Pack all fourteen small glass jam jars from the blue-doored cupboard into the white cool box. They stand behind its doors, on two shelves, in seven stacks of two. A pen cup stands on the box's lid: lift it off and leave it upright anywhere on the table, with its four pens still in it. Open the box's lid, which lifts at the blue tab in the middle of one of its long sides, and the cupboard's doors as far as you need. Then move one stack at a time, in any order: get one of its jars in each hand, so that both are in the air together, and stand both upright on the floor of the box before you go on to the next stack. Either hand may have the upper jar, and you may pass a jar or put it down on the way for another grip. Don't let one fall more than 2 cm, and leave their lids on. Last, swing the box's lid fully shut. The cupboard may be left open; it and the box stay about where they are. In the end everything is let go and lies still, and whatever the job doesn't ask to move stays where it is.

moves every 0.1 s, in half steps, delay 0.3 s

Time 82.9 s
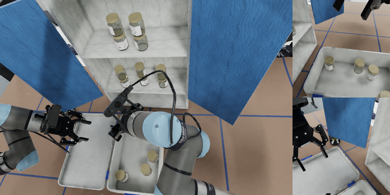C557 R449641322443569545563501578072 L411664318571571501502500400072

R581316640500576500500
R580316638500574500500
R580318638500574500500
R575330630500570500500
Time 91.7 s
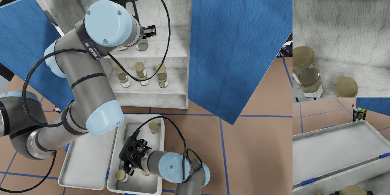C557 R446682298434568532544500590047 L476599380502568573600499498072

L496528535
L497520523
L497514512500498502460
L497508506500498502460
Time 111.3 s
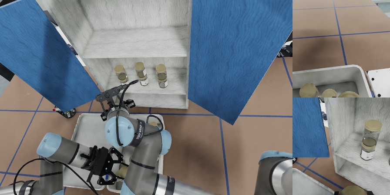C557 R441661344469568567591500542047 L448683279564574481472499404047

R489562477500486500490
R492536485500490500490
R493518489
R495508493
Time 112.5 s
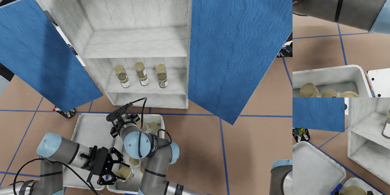C557 R439683337459568561583500556047 L448683279564574481472499404047

hold
R500496502
hold
hold
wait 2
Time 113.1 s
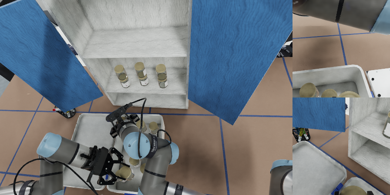C557 R439682337459568561583500556047 L448683279564574481472499404047

hold
R500510502 L500508500
R500518504498502500490 L500516500502500502490
R500544504 L500542500
R500570504 L500566502
R500600502 L500598502
R500624498 L502622502
R500630496 L502626500
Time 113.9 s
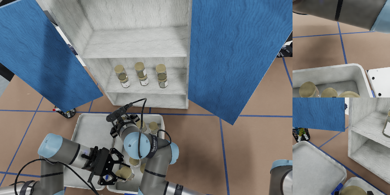C557 R439684338459568561583500556047 L448685279564575481473500404047

R500626496 L500622500
R500610496 L500604500
R500592496 L500588500
R500574496 L500568500
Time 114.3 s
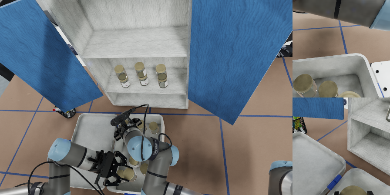C557 R439697338459568561583500556047 L448698279564575482473500404047

R500560496 L500554500
R500542496 L500536500
R500528496 L500522500
R500516496500498500514 L502510500500500498514
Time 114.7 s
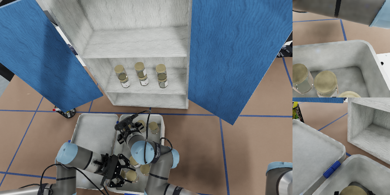C557 R439708338459568561583500556047 L448709279564575482472500404047

R498510498500498500511 L502504500500500498510
R498506498500500500511 L502500500500500498510
R498502498500500500511 L502496500500500500510
R500490498500500500508 L500486500500500500510
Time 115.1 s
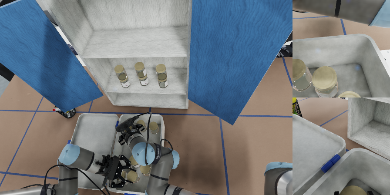C557 R439712338459568561583500556047 L448713279564575482472500404047

R500478500 L500478500
R502450500 L500452500
R502424500 L498430500
R508402503 L496406500500498500500
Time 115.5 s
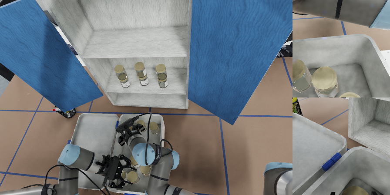C557 R438712337459568560583500556058 L449713279564574482472500404057

R511386507500502500500 L494388501
R524384515500508500514 L484386498500490500514
R533388520498512500514 L475388495500484498514
R554396534498522498514 L459396491500472496514
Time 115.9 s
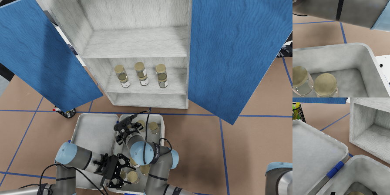C557 R438705337459568560583501556058 L449706278564574482472500404057

R572400546496528498514 L446402486499462494514
R598394563496540498500 L439410481499458494500
R618386577494548499500 L435416481499456492500
R637376587494556499500 L446432484499464494500
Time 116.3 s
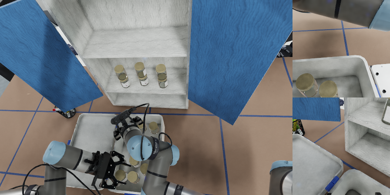C557 R441692339461569562585501552070 L446692278566574486479500402069

R650366595494562499500 L456448489500470496500
R658360598494566497500 L471464493500480496500
R661356600494568497500 L481478496500488498500
R652360595494564499500 L488488497500494500500
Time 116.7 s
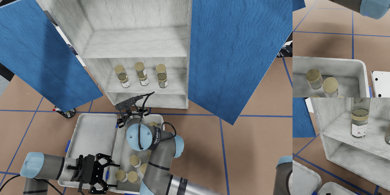C557 R453679347474571566593501536072 L440683276570572497496500400071

R645366590494560499500 L494494499
R626384578494552499500 L496496498
R608398566496546500500
R584420551496534500500
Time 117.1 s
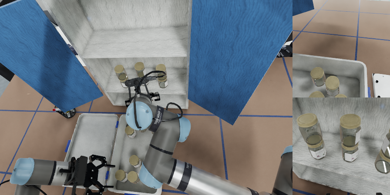C557 R471663359493573568600501510072 L437679275571571502502500400071

R563440537498526500500
R541458523498516500500
R526474513500510500500
R515482506500506500500
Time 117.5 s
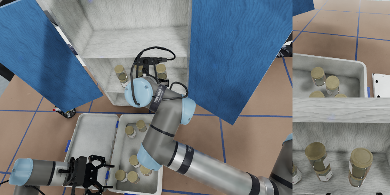C557 R484652368506574567600500490072 L437679275571571502502500400071

R510488503
R506490503
R506492501
R504492502
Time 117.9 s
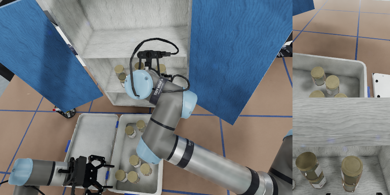C557 R487648370510575566599500485072 L437679275570571502502500400071

R504494502
hold
hold
hold
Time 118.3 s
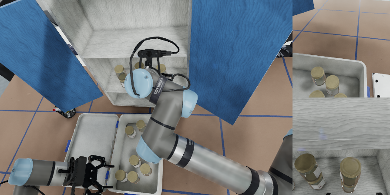C557 R488648370510575566599500484072 L436679275570571502502500400071

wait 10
R501504506
R502506514
R504512536
R509518557
R511520575
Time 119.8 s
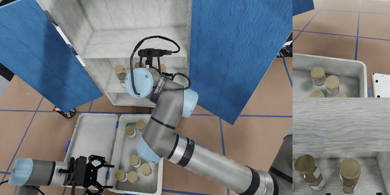C557 R488647370510575566599500484072 L437679275570571502502500400071

R514524587
R514528583
R513530575
R509528559
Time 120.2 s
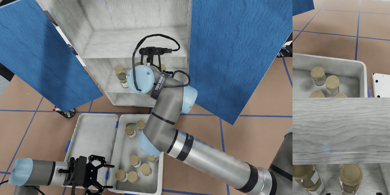C557 R489650376510575566599500485072 L437679275570571502502500400071

R507526547
R504518532
R502510520
R501502512502500500460
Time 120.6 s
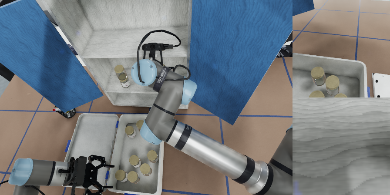C557 R491654384510575565599500485072 L437679275570571502502500400071

R501496508502500500460
R501494506502500500460
R500492504
R500486498500500500460
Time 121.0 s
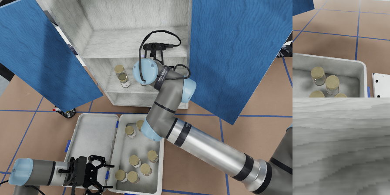C557 R491656387510575566599500485072 L437679275570571502502500400071

R499480492500500500460
R495474470500500500460
R491470453500500500460
R487472423 L505500507500496500500
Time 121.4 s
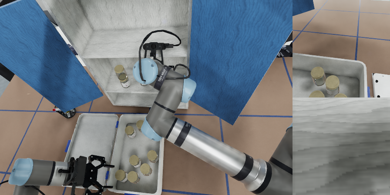C557 R491656388510574566599500485047 L437679275570571502502500400071

R484478395 L508498515500494500500
R488490381500494500490 L520494538500484500500
R491500372500488500490 L533490559500476500500
R501522369500478500490 L549486591502462498500
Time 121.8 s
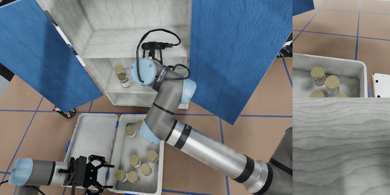C557 R490652383511574566599500484047 L437679275570571502503500400071

R509538368500468500490 L564482615502452498500
R520562357498456500490 L579478646502440498500
R528580344498444500490 L592474669502430498500
R535596329498434500490 L602470688502422498500
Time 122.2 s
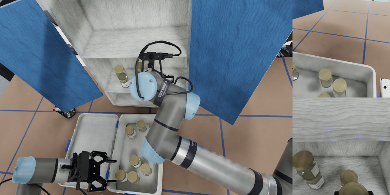C557 R489652369508574567599500489047 L440678281570571509512500401071

R539606316498428500490 L607468697502418498500
R539604318500428500490 L610466703502416498500
R540600322500430500490 L610464705502414498500
R534586345500438500490 L610462707502414498500
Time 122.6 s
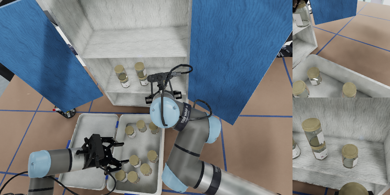C557 R492661351493574567599500510047 L451675300565570528539501408071

R531574364500446500490 L610462707502414498500
R522556395500460502490 L610460707502414498500
R517542422500470502490 L610460705504414498500
R510526448500482502490 L603462691504420498500
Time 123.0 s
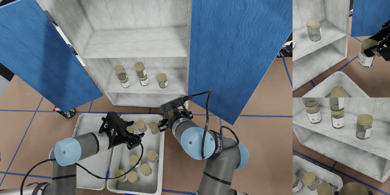C557 R497673331475574562593499538047 L464672325552570549568501427071

R506516467498488500490 L597462680504424498500
R504510481498494500490 L582466654502436498500
R501506488 L572470633502444498500
R501504492 L554476600502458498500
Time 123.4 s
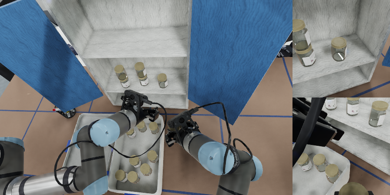C557 R499678321466574558586500550047 L477668349532569565589501455071

R499502494 L539482574502470498500
R499502494 L526488547502480498500
L515492528500488500500
L508494515500494500500
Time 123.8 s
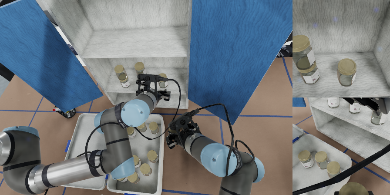C557 R499679320465574557586500552047 L486665366516568571598500478071

L505496507
L502496504
L502498502
hold
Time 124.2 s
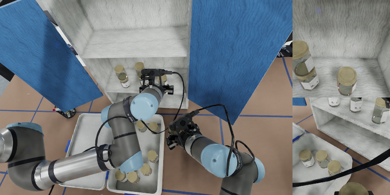C557 R499680319465574557585500552047 L488664370512568572599500484071

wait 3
L501502508
L502506518
L505514542
L507520562
L511528579
L512532589
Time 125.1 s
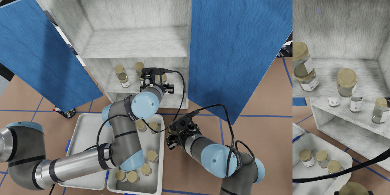C557 R499679319465574557585500552047 L488664371511568572599500485071

L512536585
L511538579
L509536563
L508532549
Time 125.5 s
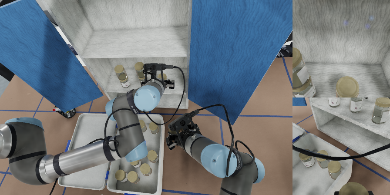C557 R499679319465574557585500552047 L489667380511568572599500485071

L504524532
L502514520
L501508510500500500460
L501502506500500500460
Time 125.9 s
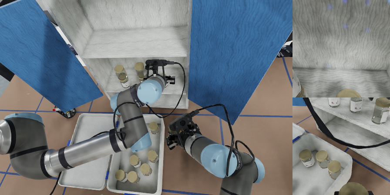C557 R499679319465574557585500552047 L491672388511568572599500485071

L500500502500500500460
hold
L499490494500500500460
L499484488500500500460
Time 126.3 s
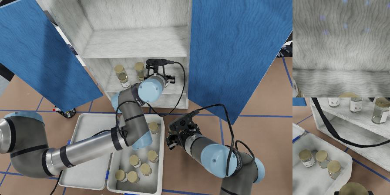C557 R499679319465574557585500552047 L491673390511568572599500485066

L496476466500500500460
L492474447500500500460
L483478419
L478480396
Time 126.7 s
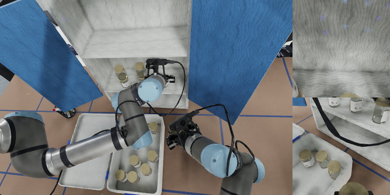C557 R499679319465574557585500552047 L491672389511568572599500485047

R490500501500498500490 L466478395500504500490
R482500500500494500490 L454476401500506500490
R452502500500488500490 L434470419500512500490
R428502500500480500490 L416464437500518500490
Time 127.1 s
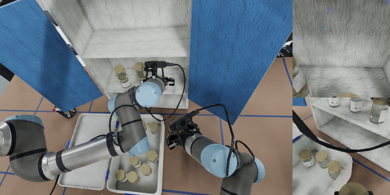C557 R499679319465574557585500552047 L490668381511568572599500485047

R385504499500470500490 L384454455500526502490
R351504499500462500490 L357444466500534502490
R314506497500452500490 L332434475500538502490
R288506496500446500490 L319426481500542500490
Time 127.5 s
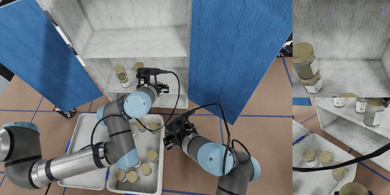C557 R494680319463574555583500556047 L483664371515568572598499480047

R278506495500444500490 L329430482500540500490
R274504494502442500490 L345436484500536500490
R294504494502448500490 L380450486500528500490
R314504493502452500490 L408462490500520500490
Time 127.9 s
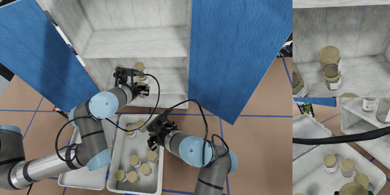C557 R474680320453575548572500570047 L465657368525568569594500466047

R350512495500462500490 L441476493500514500490
R381520496500470500490 L463486496500508500490
R413540496500478500490 L479492496
R439558495500484500490 L490496497
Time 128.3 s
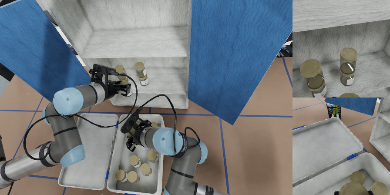C557 R450681319444574537554500584047 L449651367534568565589500454047

R461580496500490500490 L494498499
R477598497500494500490 L496500498
R487590495
R492578497
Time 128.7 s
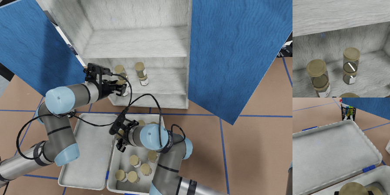C557 R438685319441574531546499589047 L446649366535568564588500452047

R496552496
R496532496
R496518496
R496508496
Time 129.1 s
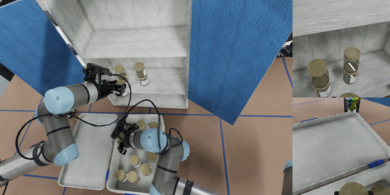C557 R436696319440574530544499590047 L446649366535568564588500452047

R498504496
hold
hold
hold
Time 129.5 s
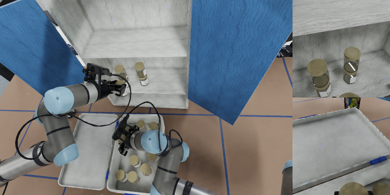C557 R436699319440574530544499590047 L445649366535568564588500452047

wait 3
R500508500
R500516498
R498538498
R498560498498500500490
R498568498
R498570498
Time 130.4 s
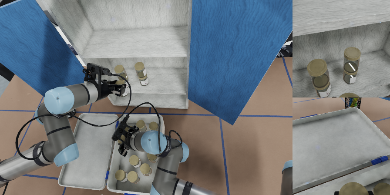C557 R436700318440574530544499590047 L446649366535568564588500452047

R500562498
R500554500
R500538500
R500524500
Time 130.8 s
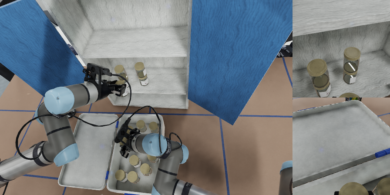C557 R435707318440575529544500590047 L446649366535568564588500452047

R500512500500500500514
R500506500500500500511
R498502500500500500511
R498500500500500500511
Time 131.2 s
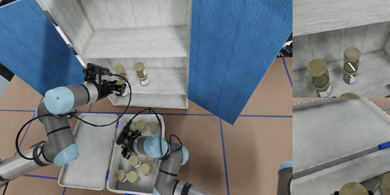C557 R436712318440575529544500590047 L446649366535568564588500452047

R498490500500500500508
R500480500
R500452500
R500424500
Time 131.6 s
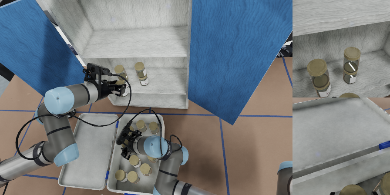C557 R435712318440575529544500590059 L446649366535568564588500452047

R506404501
R512392503
R526394495
R537402490
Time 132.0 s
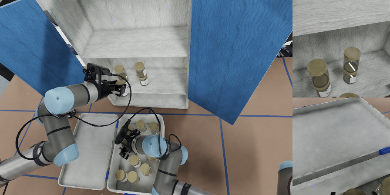C557 R435708318440574529543500590058 L446649366535568564588500452047

R558416479
R575428471
R586436476500504500500
R591440483
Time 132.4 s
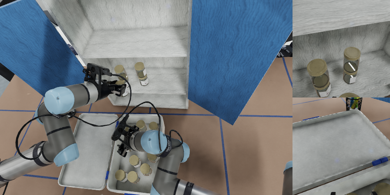C557 R437695317440574529543500590058 L446649366535568564588500452047

R591438506500512502514
R590436528500516502514
R590426562502526502514
R591418592502532502514
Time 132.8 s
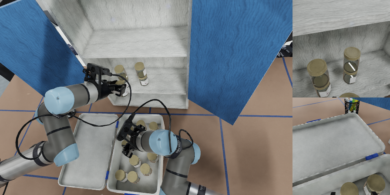C557 R446687314440574529544500590058 L446649366535568564588500452047

R597404622502542502500
R603394643502548502500
R607386657504552504500
R610382666504554504500
